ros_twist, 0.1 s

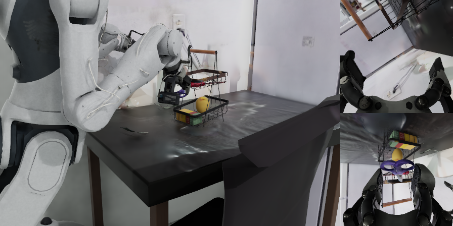R 393 -91 174, 53 40 -75, -57 82 4, 54. L 469 179 269, 85 -38 -37, -14 52 -85, 120. Camera -229 -1022 394, 51 82 -26, 85 -53 0

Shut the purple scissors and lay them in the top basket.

right_twist: {linear: {x: 0.175, y: 0.146, z: 0.162}, angular: {x: -0.11, y: -0.23, z: 0.07}}
right_gripper: {position: 0.037}
left_twist: {linear: {x: 0.000, y: 0.000, z: 0.000}, angular: {x: 0.00, y: 0.00, z: 0.00}}
left_gripper: {position: 0.120}
